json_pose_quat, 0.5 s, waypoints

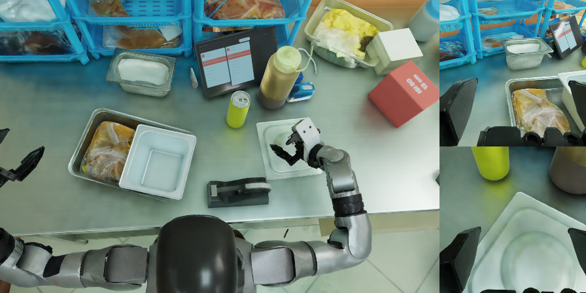R 320 -226 67, 61 50 -62, 63 -78 0, 80. L 234 353 241, 86 -45 -26, -45 -89 7, 81. Camera -5 5 862, 35 -7 -93, -1 -100 7
{"right": {"position": [0.320, -0.226, 0.067], "rotation": [0.147, -0.848, -0.301, -0.410], "gripper": 0.080}, "left": {"position": [0.234, 0.353, 0.241], "rotation": [0.166, 0.776, -0.162, 0.586], "gripper": 0.081}}

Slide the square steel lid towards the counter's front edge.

{"right": {"position": [0.327, -0.244, 0.044], "rotation": [0.138, -0.869, -0.278, -0.386], "gripper": 0.081}}
